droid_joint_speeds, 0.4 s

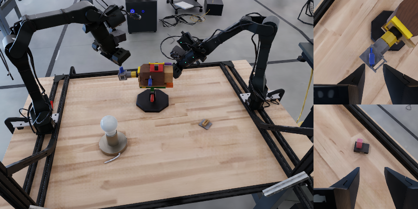R joints -36 99 52 -2 9 -1, 277 -138 78, 52 44 -73, 74 -66 13, 33. L joints 24 92 92 -70 -1 -13, 142 140 224, 16 -30 -94, -81 -58 5, 23. Camera -659 95 726, 72 -11 -69, -15 -99 0

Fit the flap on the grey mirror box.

[0.04, 0.15, 0.10, 0.07, 0.04, 0.21, 0.61, 0.00, 0.00, 0.00, 0.00, 0.00, 0.00, 0.70]
